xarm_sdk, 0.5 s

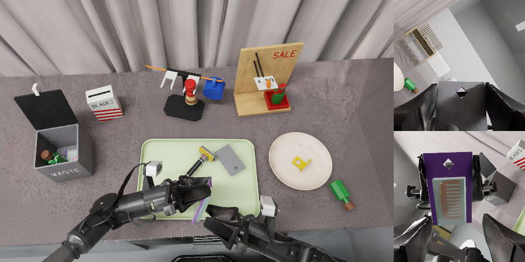R 128 -31 218, 41 89 18, 54 -8 -84, 59. L 179 -21 261, 16 -97 19, -57 7 82, 56. Camera 17 -8 848, 46 0 -89, -3 -100 -2
right.set_servo_cartesian([128.1, -31.3, 217.7, -77.9, -31.4, -31.0])
right.set_gripper_position(504)
left.set_servo_cartesian([178.8, -21.2, 261.0, 77.1, -32.7, 16.4])
left.set_gripper_position(476)

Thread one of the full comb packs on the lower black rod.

right.set_servo_cartesian([129.6, -14.4, 225.3, -76.2, -32.4, -31.4])
right.set_gripper_position(514)
left.set_servo_cartesian([179.2, -21.2, 260.7, 77.1, -32.7, 16.4])
left.set_gripper_position(387)
